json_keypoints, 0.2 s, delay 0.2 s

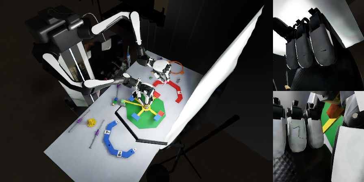R 523 117 107, 55 -53 -65, -69 -72 0, 31, tips 39 96 67, 40 40 73, 23 74 8, 39 72 -5, 53 72 -17. L 533 308 191, 66 -50 -56, 72 18 67, 15, tips 31 -93 69, 31 -50 72, 20 -74 9, 32 -73 -5, 47 -73 -20. Camera 792 -290 1024, -36 40 -84, 74 67 0
{"right": {"points": [457.1, 180.3, 184.5, 540.7, 135.2, 106.8, 505.2, 98.4, 106.9], "thumb": [39.3, 95.7, 67.5], "index": [40.0, 39.9, 73.2], "middle": [23.3, 73.7, 8.1], "ring": [38.7, 71.9, -4.9], "little": [52.6, 72.3, -16.9]}, "left": {"points": [454.1, 368.1, 258.8, 545.5, 311.1, 203.1, 520.5, 304.8, 179.5], "thumb": [31.3, -92.6, 69.2], "index": [30.9, -50.1, 72.2], "middle": [19.5, -73.8, 8.9], "ring": [32.2, -72.9, -4.6], "little": [47.3, -72.7, -19.9]}}

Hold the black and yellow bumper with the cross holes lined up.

{"right": {"points": [459.0, 180.7, 200.9, 531.9, 123.5, 124.0, 517.9, 109.3, 123.9], "thumb": [39.3, 95.8, 67.5]}, "left": {"points": [454.1, 368.0, 258.9, 540.2, 309.8, 198.0, 525.8, 306.2, 184.6], "thumb": [31.2, -93.2, 69.4], "index": [30.9, -50.2, 72.2], "ring": [32.1, -72.9, -4.7]}}
